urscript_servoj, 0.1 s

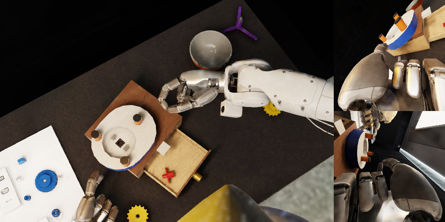R joints 54 -57 15 89 -38 17 12, 434 -91 192, -24 97 -2, -83 -20 53, 4, tips -38 -87 189, -35 -99 192, -22 -78 99, -2 -81 93, 16 -87 81. L joints 21 -64 33 117 18 -32 -4, 384 130 97, 63 -78 -1, 0 0 -100, 54, tips -49 65 193, -48 133 199, -20 79 100, 0 81 94, 18 85 83. Camera 222 31 955, 26 -15 -95, -50 -86 0
servoj([0.9479, -0.9983, 0.2632, 1.5479, -0.6679, 0.2962, 0.2058]) # right
rq_move(244) # right
set_thumb([-0.038, -0.087, 0.189]) # right
set_index([-0.035, -0.099, 0.192]) # right
set_middle([-0.022, -0.078, 0.099]) # right
set_ring([-0.002, -0.081, 0.093]) # right
set_little([0.016, -0.087, 0.081]) # right
servoj([0.3616, -1.1144, 0.5795, 2.0346, 0.3164, -0.5615, -0.0615]) # left
rq_move(113) # left
set_thumb([-0.049, 0.065, 0.193]) # left
set_index([-0.048, 0.133, 0.199]) # left
set_middle([-0.020, 0.079, 0.100]) # left
set_ring([0.000, 0.081, 0.094]) # left
set_little([0.018, 0.085, 0.083]) # left

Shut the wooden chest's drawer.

servoj([0.9111, -1.0430, 0.2668, 1.5884, -0.5669, 0.2819, 0.1757]) # right
rq_move(242) # right
rq_move(109) # left
set_index([-0.048, 0.132, 0.199]) # left
